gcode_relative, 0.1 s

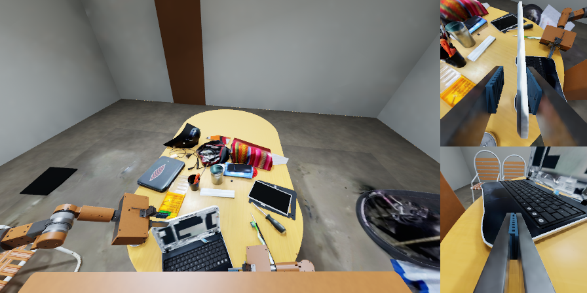R 213 -57 34, 3 94 -35, 100 -3 0, 0. L 330 208 232, 23 -72 -66, -94 -34 4, 26. Base. Camera 55 -1 820, 78 -1 -63, 0 -100 1

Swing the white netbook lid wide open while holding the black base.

T2 G91 G1 X7.9 Y5.1 Z0.9 A0.7 B-0.5 C0.2 S25.0
